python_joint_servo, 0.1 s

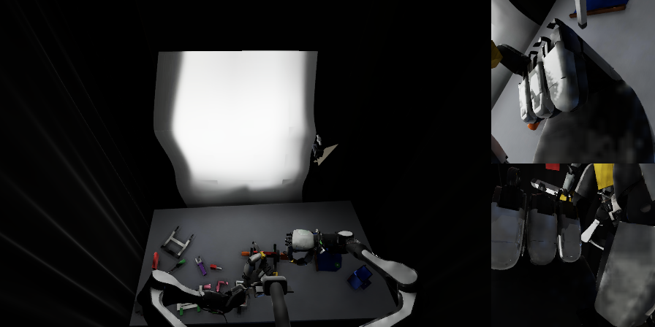R joints -42 -51 76 -64 64 5, 358 -159 164, -54 42 -73, -47 -87 -15, 16, tips 32 96 73, 33 53 78, 25 75 10, 40 75 -2, 55 74 -17. L joints 53 -77 46 -30 -35 -89, 378 -16 184, 97 -2 25, 15 -74 -66, 16, tips 35 -94 68, 35 -51 69, 16 -73 11, 31 -72 -4, 44 -72 -18. Camera -56 55 1193, 70 -2 -71, -4 -100 -2
right.servo_j([-0.733, -0.897, 1.319, -1.112, 1.109, 0.087])
right.gripper.move(0.016)
right.move_thumb(0.032, 0.096, 0.073)
right.move_index(0.033, 0.053, 0.078)
right.move_middle(0.025, 0.075, 0.010)
right.move_ring(0.040, 0.075, -0.002)
right.move_little(0.055, 0.074, -0.017)
left.servo_j([0.926, -1.337, 0.797, -0.524, -0.613, -1.547])
left.gripper.move(0.016)
left.move_thumb(0.035, -0.094, 0.068)
left.move_index(0.035, -0.051, 0.069)
left.move_middle(0.016, -0.073, 0.011)
left.move_ring(0.031, -0.072, -0.004)
left.move_little(0.044, -0.072, -0.018)

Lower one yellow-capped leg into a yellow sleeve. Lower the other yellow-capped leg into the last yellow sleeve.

right.servo_j([-0.732, -0.897, 1.319, -1.112, 1.109, 0.086])
right.gripper.move(0.000)
left.servo_j([0.931, -1.386, 0.766, -0.471, -0.651, -1.690])
left.gripper.move(0.000)
left.move_thumb(0.035, -0.095, 0.068)
